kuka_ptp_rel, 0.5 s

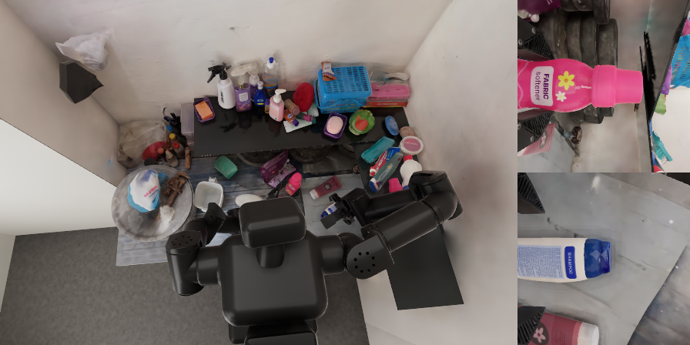R joints -117 -67 179 -136 6 43 17, 223 -357 67, 18 -5 -98, 88 46 14, 99. L joints -38 5 -129 -44 54 -61 31, 352 -161 96, 63 -78 -3, -78 -63 1, 57. Camera -34 20 1391, 34 -1 -94, -8 -100 -2

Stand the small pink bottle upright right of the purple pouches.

R: GRIP(98.0)
L: PTP_REL {A1 1.89, A2 -1.28, A3 0.83, A4 3.92, A5 0.77, A6 -1.07, A7 -2.20}
L: GRIP(96.5)
